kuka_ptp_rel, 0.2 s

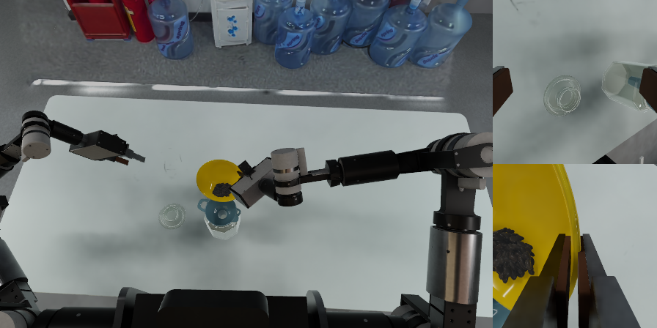R joints 26 87 -3 -102 76 67 65, 438 -31 269, 54 38 -75, 65 -75 9, 3. L joints -2 47 -21 -101 -110 80 -54, 489 314 237, 6 -56 -83, -14 -83 55, 74. Camera 30 -46 1162, 44 0 -90, 2 -100 1

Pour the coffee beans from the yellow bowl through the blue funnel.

R: PTP_REL {A1 2.80, A2 2.72, A3 -0.62, A4 -1.88, A5 -2.30, A6 2.73, A7 2.56}
R: GRIP(0.0)
L: GRIP(74.0)
